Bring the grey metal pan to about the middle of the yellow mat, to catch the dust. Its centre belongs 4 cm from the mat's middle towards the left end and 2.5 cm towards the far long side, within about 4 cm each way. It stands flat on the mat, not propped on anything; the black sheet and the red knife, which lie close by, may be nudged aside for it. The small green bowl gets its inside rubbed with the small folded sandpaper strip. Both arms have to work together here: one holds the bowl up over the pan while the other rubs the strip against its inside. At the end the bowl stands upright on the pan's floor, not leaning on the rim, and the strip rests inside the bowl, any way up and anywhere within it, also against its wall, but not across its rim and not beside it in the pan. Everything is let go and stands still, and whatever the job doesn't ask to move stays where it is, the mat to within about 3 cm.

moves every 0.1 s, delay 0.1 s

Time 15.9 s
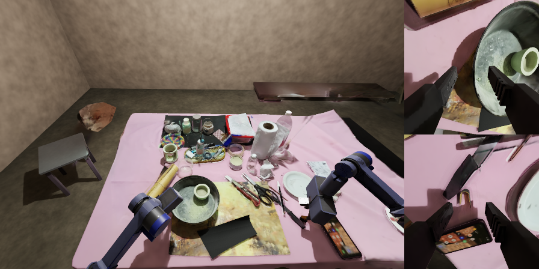C542 R608682331500600500528500596038e658619261 L468675331511593536575468558037e418648239 E500541

R500515495500496499491 L505519500
R500514497500498499494 L503519504
R500510499 L502513504
R500506500 L501508503
R500503500500500500495 L501503502500500500495
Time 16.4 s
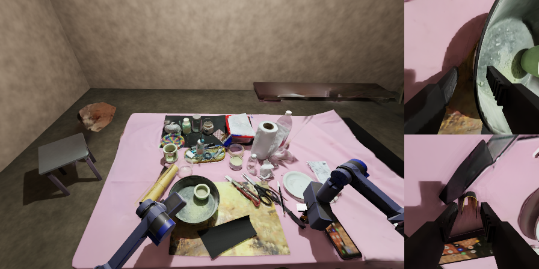C542 R609689329501600499523500597028e658621259 L471684332512593536575468558034e418648237 E500541

R500501500500500500495 L500501500500500500495
R500500500500500500491 L500500500500500500491
R500500500500500500491 L500500500500500500491
R500500500500500500491 L500500500500500500491
R500500500500500500491 L500500500500500500491
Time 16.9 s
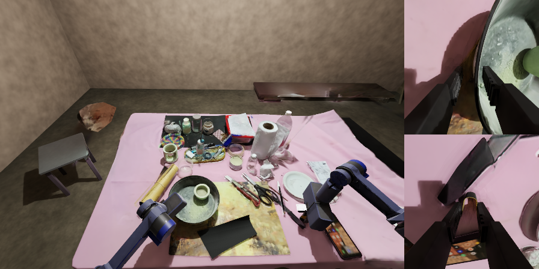C542 R609689329501600499523500597018e658621259 L471684332512593536575468558022e418648237 E500541

R500500500500500500492 L500500500500500500491
R500500500500500500495 L500500500500500500492
R500500500500500500495 L500500500500500500493
R500500500500500500505 L500500500500500500495
L500500500500500500495
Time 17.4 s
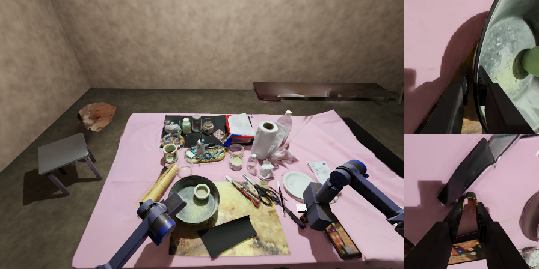C542 R609689329501600499523500597017e658621259 L471684332512592536575467558007e418648237 E500541

L500500500500500500495
hold
hold
hold
L500500500500500500505
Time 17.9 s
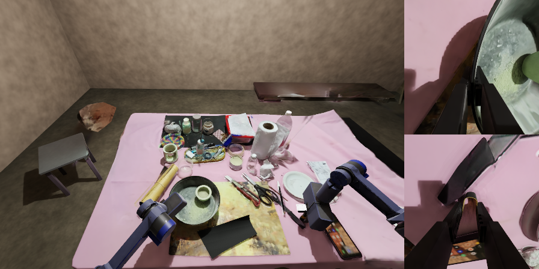C542 R609689329501600499523500597017e658621259 L471684332512592536575467558003e419648237 E500541

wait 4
L502499499
L505499498500499500500
L510499497500497500500
L515498495500496500500
L521498493500495500500
L526499492500493500500
L528499491500492500500
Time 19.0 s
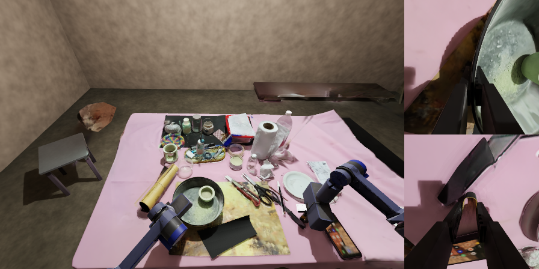C542 R609689329501600499523500597017e658621259 L479684329508593537568468566003e426646236 E500541

L529499490500491500500
L529500490500491500500
L529500491500492500500e518492504
L525499493500493500500e512494508
L520500493500494500500
